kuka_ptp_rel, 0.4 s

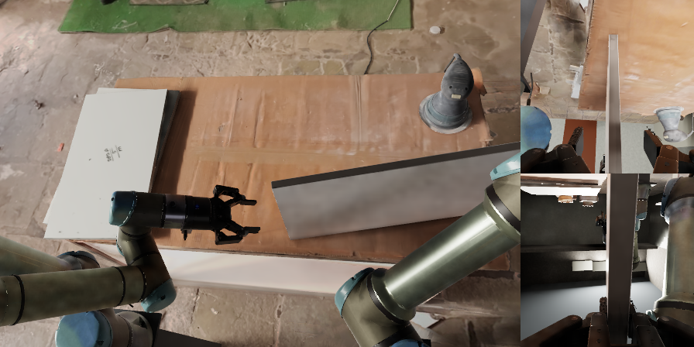R joints 33 -44 57 -1 -69 -184, 421 -579 336, -20 96 19, -98 -21 -1, 20. L joints 35 -91 149 -206 -110 12, 301 -8 216, 18 -85 -50, 98 21 0, 66. Camera -9 -195 1073, 43 19 -88, 11 -98 -16

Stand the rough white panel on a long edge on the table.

R: GRIP(0.2)
L: PTP_REL {A1 -0.93, A2 18.82, A3 -1.55, A4 -28.51, A5 -0.90, A6 -4.37}
L: GRIP(66.2)
